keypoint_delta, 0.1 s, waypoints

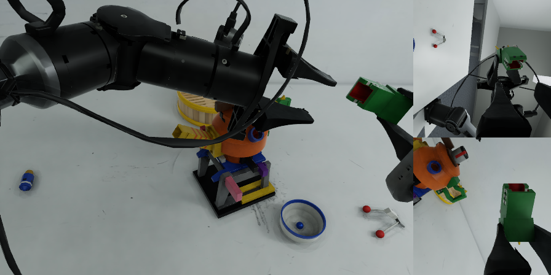R 247 222 302, -29 7 95, 37 -91 18, 36. L 126 196 289, 96 29 5, 28 -95 12, 46. Camera 515, 1 67 74, 100 -1 0

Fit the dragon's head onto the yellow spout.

R493504493495483500484504494 L500499500501497502497505501
